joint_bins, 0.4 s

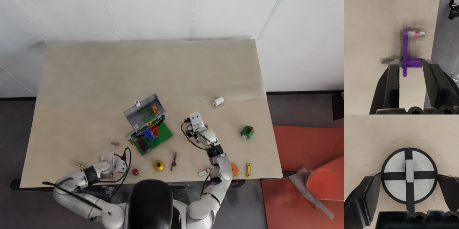R joints -63 -41 35 25 60 70 -2, 385 -141 37, 40 18 -90, 39 -92 -1, 63. L joints 102 129 88 -34 -3 54 -72, 170 243 53, -14 21 -97, -99 3 15, 24. Camera 26 -43 1092, 38 1 -92, 4 -100 1

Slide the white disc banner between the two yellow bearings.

126 95 172 110 94 83 213 72 128 128 128 128 128 128 128 78
